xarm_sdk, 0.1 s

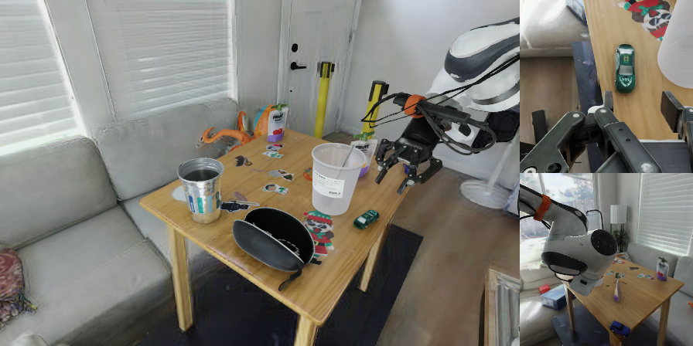R 399 -38 70, 19 66 -72, 96 -27 1, 50. Camera 338 592 441, 47 -71 -53, -83 -56 1
arm.set_servo_cartesian([399.3, -38.4, 69.9, 179.1, -43.8, 75.0])
arm.set_gripper_position(483)

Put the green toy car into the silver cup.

arm.set_servo_cartesian([393.7, -36.3, 66.0, 179.9, -44.8, 71.1])
arm.set_gripper_position(487)
